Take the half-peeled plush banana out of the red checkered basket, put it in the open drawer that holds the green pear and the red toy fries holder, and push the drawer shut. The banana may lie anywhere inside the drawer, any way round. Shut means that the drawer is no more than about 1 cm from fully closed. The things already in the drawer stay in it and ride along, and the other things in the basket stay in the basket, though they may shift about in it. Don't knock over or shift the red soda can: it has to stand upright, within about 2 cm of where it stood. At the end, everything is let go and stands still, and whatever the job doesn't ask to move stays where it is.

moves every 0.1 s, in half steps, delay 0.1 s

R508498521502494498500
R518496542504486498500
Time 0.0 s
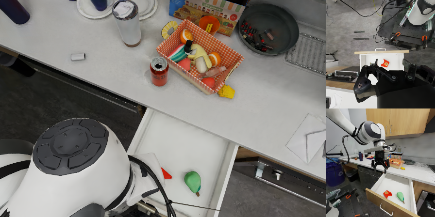C573 R478631225503594465410518541088e395524173

R530496567506478497500
R539494586508472497500
R544494594508470497500
R548494597506468497494
R550494597506468497494
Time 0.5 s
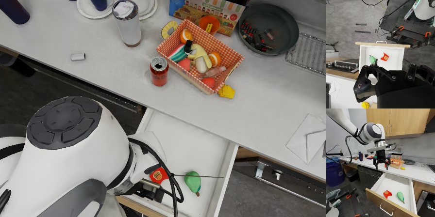C573 R483630236509595471406518530088e398524176

R550496597506468497500
R550496597506468497500
R550496597507468495500
R550496597507468495500
R551496599507468495500
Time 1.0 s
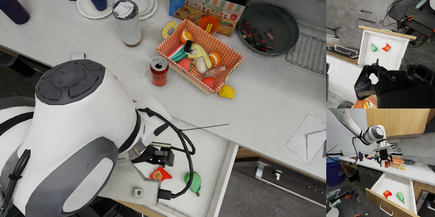C573 R490629253517596479403520513082e404524184

R551496599507468495500
R552496597507468495500
R551498599507468495493
R551498599507470495493
R549500599506470497494
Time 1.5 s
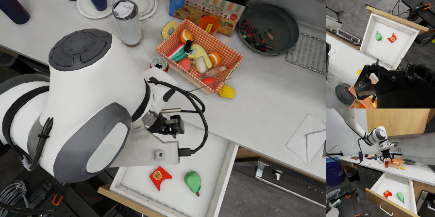C573 R498629270523597488403523496078e410526191

R549500601506470497500
R549502603506468497500
R547502605508470497500
R547504605508470497500
R545504604508470497500
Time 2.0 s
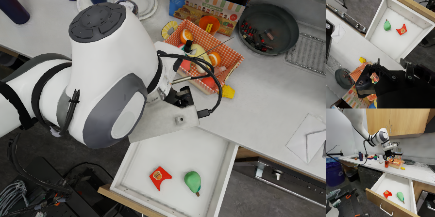C573 R506628287528596496406527480075e416530200

R545506604510470499500
R545506606510472499500
R547508607510472499500
R547508607510472499500
R547510607510472499500
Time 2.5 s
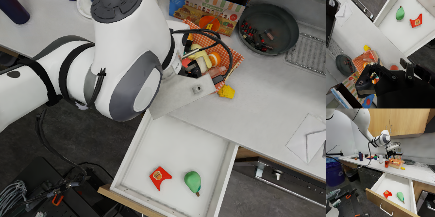C573 R513629304530595506411531465075e423535208

R549512607510472499500
R551512605510472499500
R551514605510474499500
R551516605510474499500
R549516601510476499500
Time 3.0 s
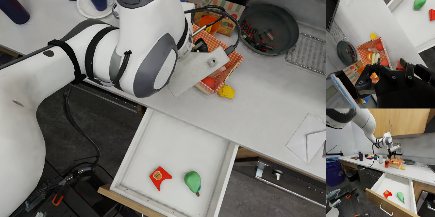C573 R520631321531594515419534453075e430544217

R539514580508482501500
R536512569508484501500
R531510561506486501500
R527508555506486501500
R522508548506488503500
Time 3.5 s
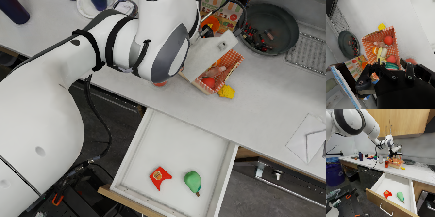C573 R526634333531593521424537446075e436553224

R519508540506490503500
R517508534504492504500
R513506529504492504500
R512506527504492504500
R510506525502494504500
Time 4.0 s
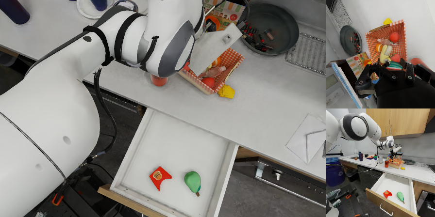C573 R528635339531592524427539444075e439558227

R508504523502494504500
R505504516502494504500
R503502510500496504500
R499502506499496506500
R500500504499498506500
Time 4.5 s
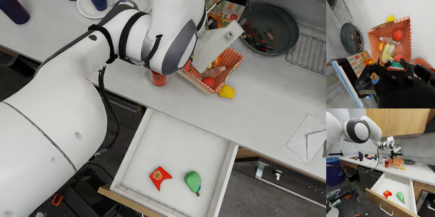C573 R530636342531592526429540443075e441561228

hold
hold
hold
hold
hold
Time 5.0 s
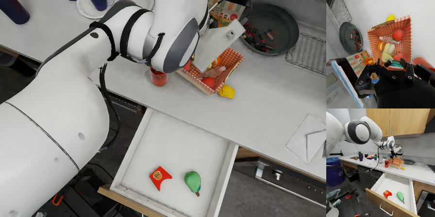C573 R530636342529592526428539442075e441563229

hold
hold
hold
hold
R504520504498498500500
R507542511498496502500
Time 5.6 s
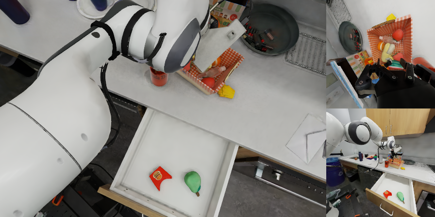C573 R530636342528592526428538442075e442564229

R513568517498496504500
R518584526498496504500
R524586528498496504500
R522566526
R520552524
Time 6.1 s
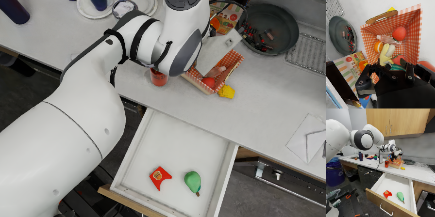C573 R531649344525594524429535439075e444572232

R518542524
R514534521
R512530519
R511526517
R507522517
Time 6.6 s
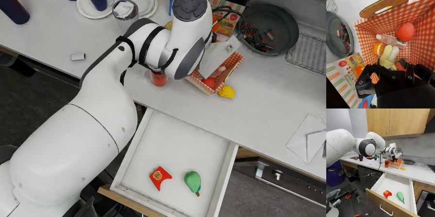C573 R534657346524594524428534439075e447582235

R505518514
R503518514
R503516514
R501516514
R499510514
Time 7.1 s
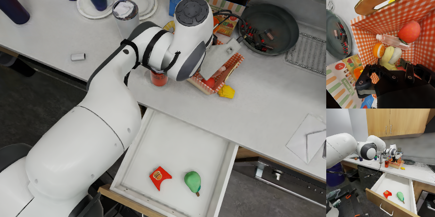C573 R536661347524594525428534439075e448587236

R497506512
R497502510
R495500508
R495498508
R495498508
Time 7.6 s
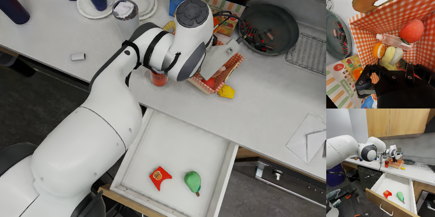C573 R536662348524594525428534439075e448590237

R495500506
hold
hold
R504500496
R504500496
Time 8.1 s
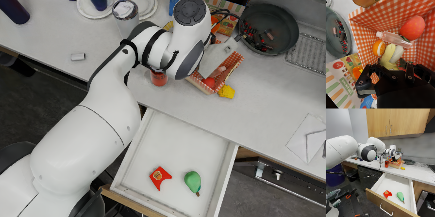C573 R535662349524594525429535439075e447590237

R504498498
hold
hold
hold
hold
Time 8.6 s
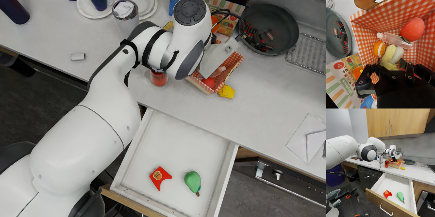C573 R536662349525594525429535439075e447590237

hold
R500502500500500500460
R500502500500500500460
R500500500500500500460
R500500500500500500460
R498502500500500500460
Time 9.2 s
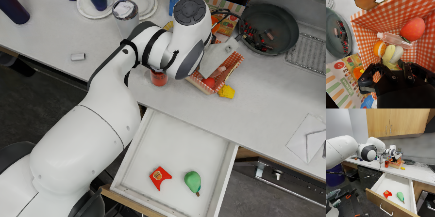C573 R536662349525594525429535439057e447590237

R498502500500500500460
R498502500500500500460
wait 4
R501488490
R502474482
R501444466
R498416454
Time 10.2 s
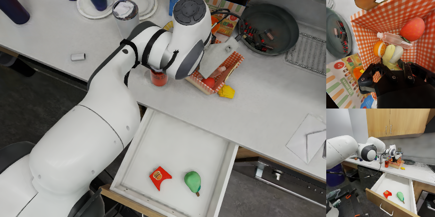C573 R536661349525594525429535439056e447588237

R487380443
R473358437
R458350426500502504490
R445354417497504506490
R448400429497504508490
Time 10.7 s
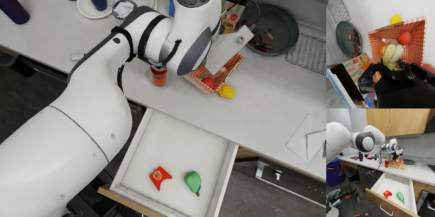C573 R537640342527593525429537440056e446572232

R453444444497502508490
R463482463497500508490
R470500477497500506490
R477502486
R481496490
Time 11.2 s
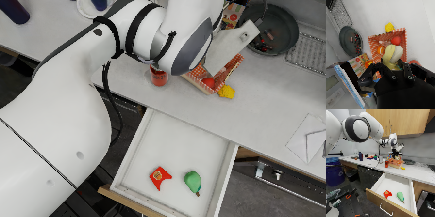C573 R533631335525594523428534440056e442560226

R487490493
R495488493
R498490496
R502496498
hold
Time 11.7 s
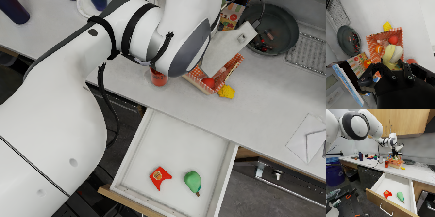C573 R530630334524594524427533440056e441558224

R504504504
R506504505
R506502505
R506502505
R506502505
R506502505
R506502505
R504502504
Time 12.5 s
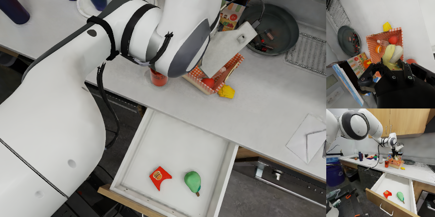C573 R530630334524594524427534440055e441557224

R504502504
R504502504
R502500504
R502500504
R502498504
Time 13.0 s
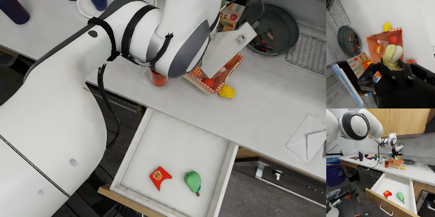C573 R530631334524594524427534440055e441557224

R502498504
hold
hold
hold
hold
hold
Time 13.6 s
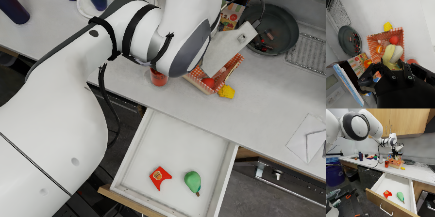C573 R531630335525594524427534441055e442558224

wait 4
R489472461498510504490
R481446424497520508490
R475440395495528512490
R467444375495532514490
R462458368495532516490
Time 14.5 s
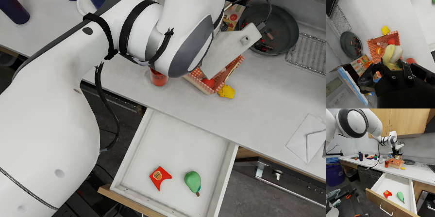C573 R531625329525594522422533447055e440554221

R461478398497522514490
R457492398497524514490
R457498396497526516490
R456500388496530518490
R457502380498532518490
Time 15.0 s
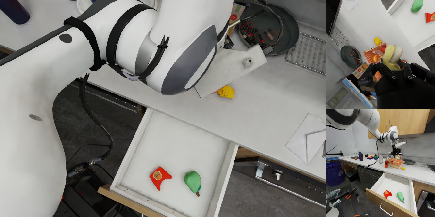C573 R529621314523596515412527460055e435544214

R457504376498534518490
R455506379498534518490
R452516381498534518490
R452524383498534518490
R454530387501534516490
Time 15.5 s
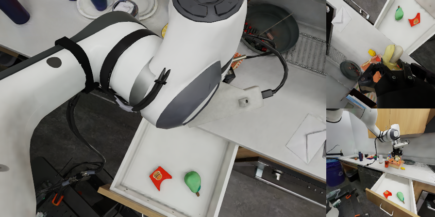C573 R526623296518598509404519479055e430538207

R455540392501532516490
R457548398501532516490
R458554404503532514490
R464540429503522510490
R467546439505520509490
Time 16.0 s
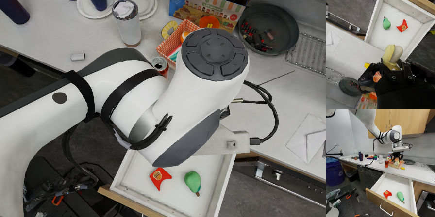C573 R522631279511599502401511498054e428534202

R471554443505522509490
R471566439505524509490
R476552450505518507490
R478558454506518505490
R479566460506518505490
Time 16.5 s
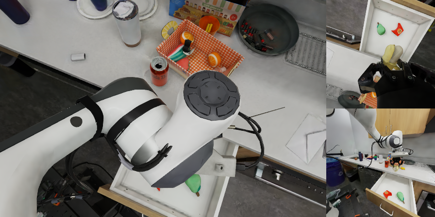C573 R520642270506600500401506509054e428534200

R480578458505518507490
R485564469505514507490
R489570471506514505490
R492576475506514505490
R490588475506514505490
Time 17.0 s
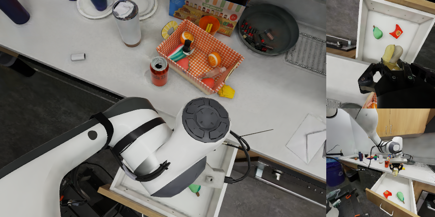C573 R518654264504600499402504517054e430535201

R492570479506512505490
R492574481506512505490
R493576483506512503490
R493586483506512503490
R493568485506510503490
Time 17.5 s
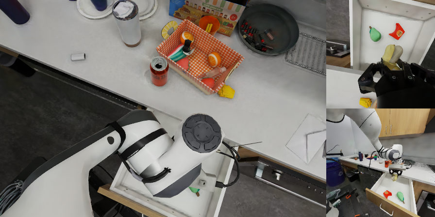C573 R517669261502600499403502522054e435539204

R495574488506510503490
R497576490504510502490
R497588490504510502490
R499568490504508502490
R501566492504508502490
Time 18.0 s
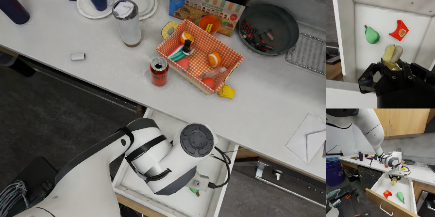C573 R516684260500600499403501526054e441545208

R505558494506508501490
R506554499506508501490
R506550499504506500490
R506544497504506500490
R508536499504506500490
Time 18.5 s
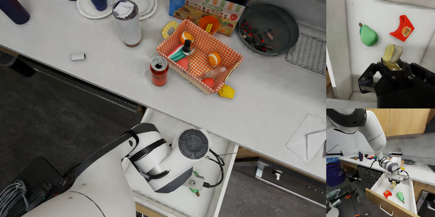C573 R515695260499600499404500528054e445550211

R508526499504506500490
R506522497504506500490
R506518497504506500490
R506516497504504498490
R504516496504504498490
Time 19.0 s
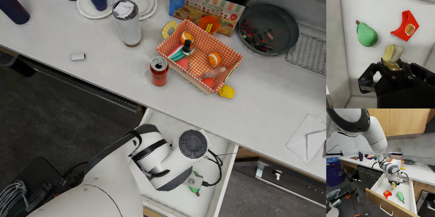C573 R516700260499600498404499528054e448554212

R505516494504504498490
R505512494504504500529
R505508494504504500529
R505504494504504500529
R505502494504504500521
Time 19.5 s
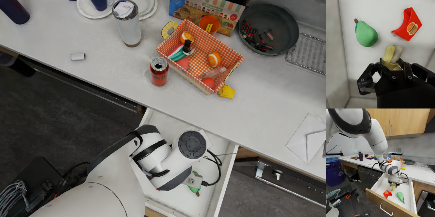C573 R516702260499600499404500528066e448555213

R503502494504504500511
R503500494504504500500
R503500494
R501500494
R498500496
